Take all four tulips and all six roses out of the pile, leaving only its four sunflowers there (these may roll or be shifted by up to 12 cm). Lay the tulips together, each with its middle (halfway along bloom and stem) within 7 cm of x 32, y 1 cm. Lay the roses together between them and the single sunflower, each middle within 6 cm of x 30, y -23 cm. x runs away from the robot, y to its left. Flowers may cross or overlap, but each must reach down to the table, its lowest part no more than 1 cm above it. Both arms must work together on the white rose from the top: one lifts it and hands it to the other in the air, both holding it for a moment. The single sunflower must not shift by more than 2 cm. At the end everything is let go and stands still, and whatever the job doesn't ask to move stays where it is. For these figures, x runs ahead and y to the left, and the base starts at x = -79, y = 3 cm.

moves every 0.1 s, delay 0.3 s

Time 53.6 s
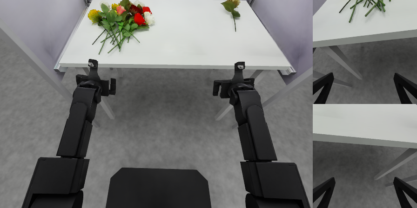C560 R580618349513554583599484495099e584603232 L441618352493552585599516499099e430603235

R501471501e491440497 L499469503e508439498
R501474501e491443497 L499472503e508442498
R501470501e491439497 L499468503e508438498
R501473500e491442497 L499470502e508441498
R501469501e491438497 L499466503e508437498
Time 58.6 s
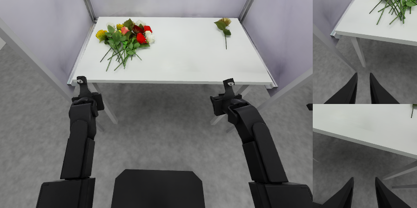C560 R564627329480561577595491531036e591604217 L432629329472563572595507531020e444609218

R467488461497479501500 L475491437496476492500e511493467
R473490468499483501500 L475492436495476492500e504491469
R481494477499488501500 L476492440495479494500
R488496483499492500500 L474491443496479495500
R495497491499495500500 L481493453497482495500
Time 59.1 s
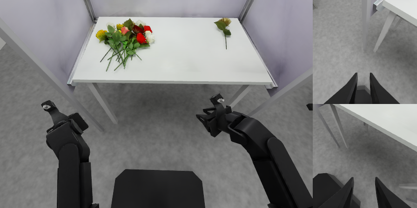C560 R544623309450563560576499565036e599600210 L420628297457577547572498569020e454607202

R498497495500497499500 L484494460497485497500e493493483
R500498497 L489496473498490498500e485494487
R499498497 L490495483497497501500
R499499497 L493494495
R500499497 L494494499
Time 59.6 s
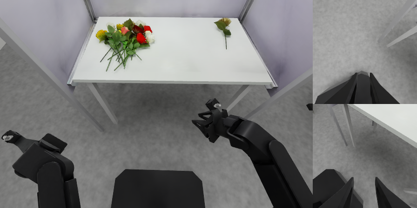C560 R541622305447563556572500569036e601599209 L411627274454585526546498589020e456605194

R500499498 L495495500
L495495500
L494495500
L496497499
L498498499
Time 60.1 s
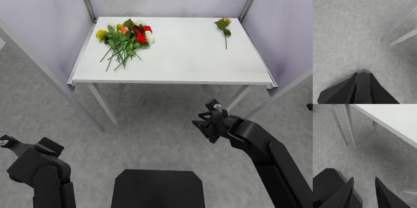C560 R541622305446564555571500570036e602598209 L410627273454585525546499589020e454604192

hold
hold
hold
B505500497
B510499495
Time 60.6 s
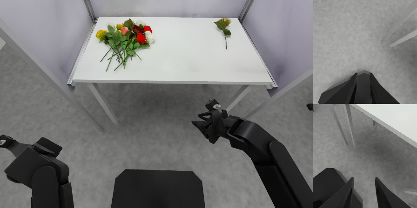C560 R541622304446564555571500570036e602598210 L409626273453585525546500589020e453604192

B514499492
B518498492
B520498491
B520497490
B521497490
B521497490
B521498491
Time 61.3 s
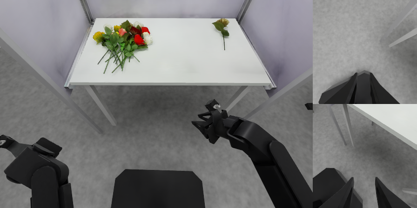C560 R538623305446564555571500571036e600600210 L406627273453585524546500589020e450605191

B520498491
B520498491
B520498491
B520497491
B520497491
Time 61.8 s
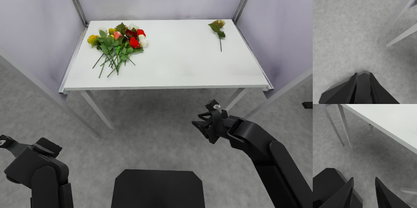C561 R541621307445564554570500571036e603598213 L409625274452585524545500589020e454603193

B521497491
B521497490
B521498490
B521498490
B520498491
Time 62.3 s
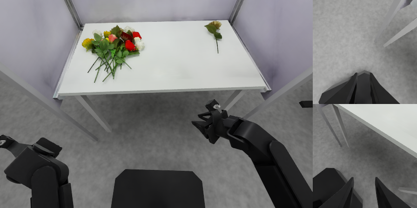C560 R537620308446564555571500571036e599596213 L406624276453585524546500589020e449602194

B520497491
B520497491
B520497490
B520498490
B521498491
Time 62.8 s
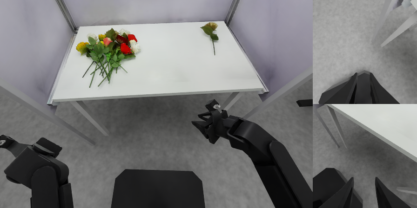C561 R539622302447564555572500570036e599599207 L407626272453585525547500588020e450604190

B521498491
B521498491
B521497490
B520497490
B520497490
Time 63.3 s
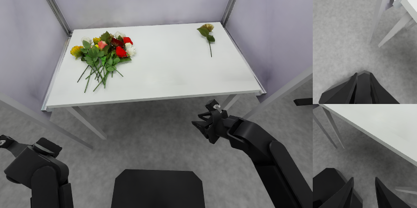C561 R539622303446564555571500570036e600598207 L407626272453585525546500589020e450604190

B520497491
B520498491
B520498491
B521498491
B521498491
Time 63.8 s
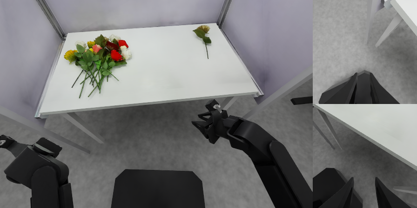C560 R540620307446564555571500570036e601596211 L409624275453585525546500589020e452602194

B521497490
B521497490
B521497490
B520498491
B520498491
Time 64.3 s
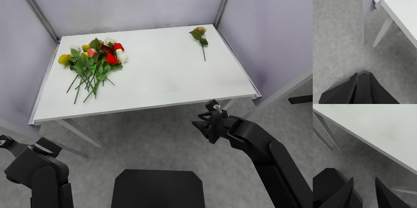C560 R543622306446564554571500571036e605599211 L412626273452585524545500589020e456604192

B520498491
B520498491
B521497491
B521497490
B521497490
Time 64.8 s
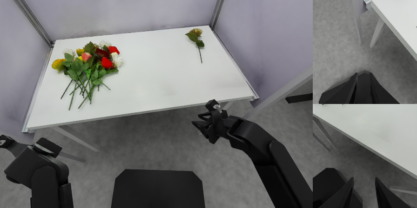C561 R540622303446564555571500570036e601598208 L408626272453585525546500589020e451604191

B521498490
B520498490
B520498491
B520498491
B520498491
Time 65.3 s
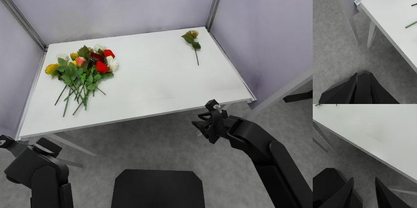C560 R540618300446564555571500571036e601594205 L408622267453585524546500589020e452600186

B521498491
B521498491
B521497490
B521497490
B521497490
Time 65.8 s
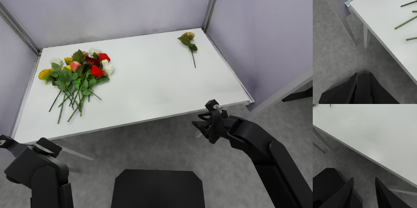C560 R538620307446564555571500570036e598597211 L406624276453585525546500589020e449602194

B520498491
B520498491
B520498491
B520498491
B521498491
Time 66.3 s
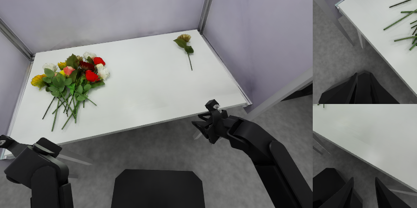C560 R539620302447564555572500570036e600596207 L407624272453585525547500588020e450602190

B521498490
B521498490
B521498491
B520498491
B520497491
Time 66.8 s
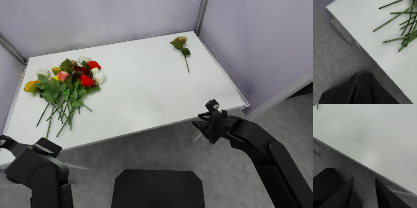C560 R537620304447564556572500569036e597596208 L405624275453585525547500588020e447602193

B520497491
B521497490
B521498490
B521498490
B521498491
